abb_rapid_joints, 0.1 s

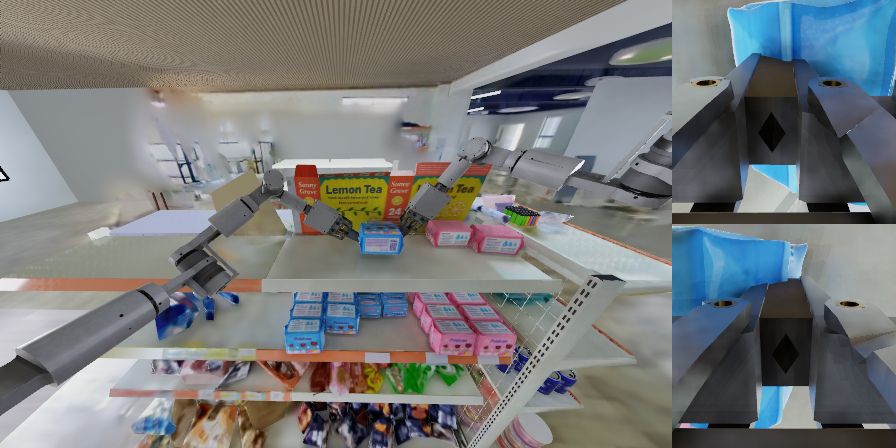R joints 17 49 -1 -53 122 80 33, 715 -227 423, 11 46 -88, 2 -89 -47, 0. L joints 4 87 -57 -42 -86 72 -43, 715 -68 415, 1 -85 -53, -6 -53 84, 0. Torso joints 128. Base. Camera 96 -1 769, 90 2 -44, 1 -100 -1
T_ROB_R: MoveAbsJ [17.0,48.9,-1.5,-53.5,121.6,80.1,33.2], vmax, fine, tool0;
T_ROB_R: g_MoveTo 0.0;
T_ROB_L: MoveAbsJ [4.0,86.7,-57.0,-42.4,-86.1,71.9,-43.0], vmax, fine, tool0;
T_ROB_L: g_MoveTo 0.0;
Set_torso [128.2];
Set_base [0.0,0.0,0.0];

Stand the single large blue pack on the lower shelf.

T_ROB_R: MoveAbsJ [17.2,47.5,-1.6,-56.7,122.0,79.2,35.1], vmax, fine, tool0;
T_ROB_L: MoveAbsJ [5.4,85.8,-56.7,-46.6,-85.7,72.1,-45.8], vmax, fine, tool0;
